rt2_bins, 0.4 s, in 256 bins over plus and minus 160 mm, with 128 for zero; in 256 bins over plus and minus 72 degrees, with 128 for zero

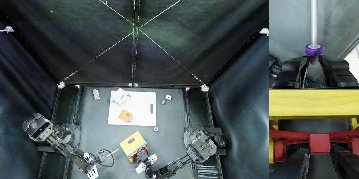R -103 -50 55, 57 42 -71, 59 -81 0, 22. L -184 260 86, -4 5 -100, -83 -55 1, 18. Camera -177 10 1254, 42 -2 -91, 2 -100 3

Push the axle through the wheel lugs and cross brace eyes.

0 128 128 128 128 128 128 255 73 90 99 127 129 131 255
